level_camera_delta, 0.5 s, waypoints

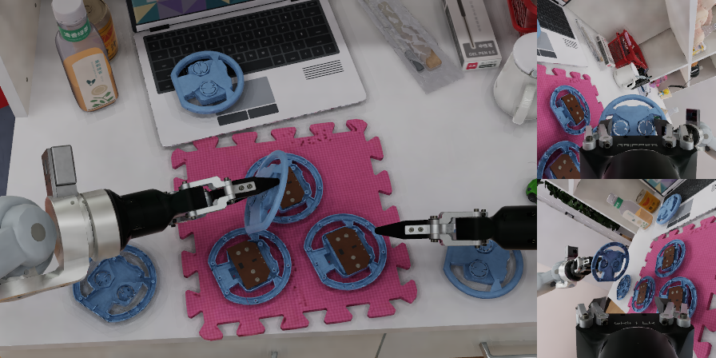R 140 872 420, -94 31 14, 34 84 42, 74. L -9 858 469, 89 26 38, 38 -87 -30, 63. Camera 1007, 0 87 49, 100 0 0

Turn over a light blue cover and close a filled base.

R552521507524480471501 L490517513517521532489
